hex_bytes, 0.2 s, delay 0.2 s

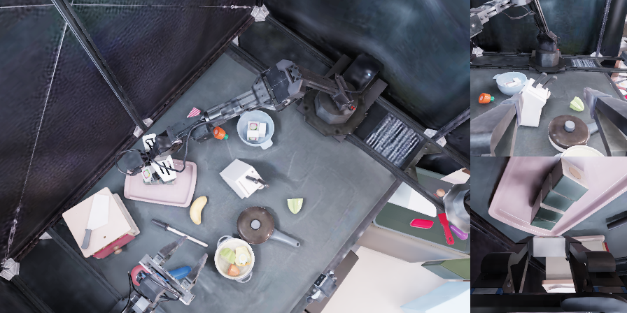R -269 1214 305, -48 84 -26, 46 -1 -89, 36. L -111 1020 67, 64 1 77, 77 -9 -64, 59. Camera 1301, -1 96 28, 100 1 0

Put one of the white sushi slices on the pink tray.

83782F954830795833B1C800800800800800800000
